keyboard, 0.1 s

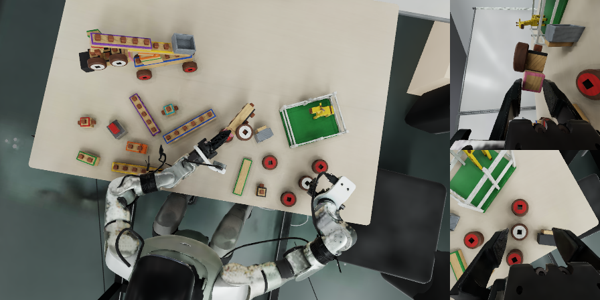R 306 827 -57, 30 87 39, 78 2 -63, 72. L 12 820 106, 79 8 61, -6 100 -5, 33. Camera 935, 0 100 7, 100 0 0

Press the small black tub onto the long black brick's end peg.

R> d3 f1 s5 e1 x1 L> x33
